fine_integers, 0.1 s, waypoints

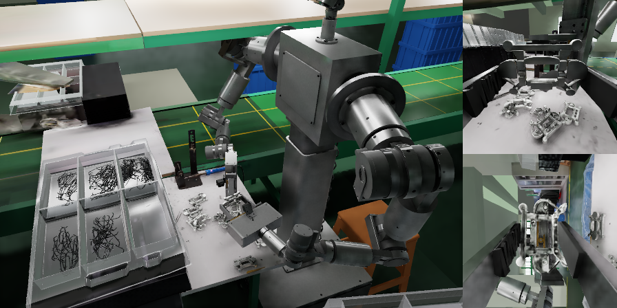R 296 82 170, 34 94 -1, -1 -1 -100, 39. L 296 99 159, 27 -96 0, -96 -27 1, 80. Camera 608 947 985, -28 -78 -56, -94 34 0
29588,8239,17036,-15602,2829,-2692,3888,29569,9904,15877,14129,-10564,14054,7982

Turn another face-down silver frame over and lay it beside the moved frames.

29682,8256,17030,-15558,2861,-2764,2592,29425,9820,15838,13979,-10679,13905,6844
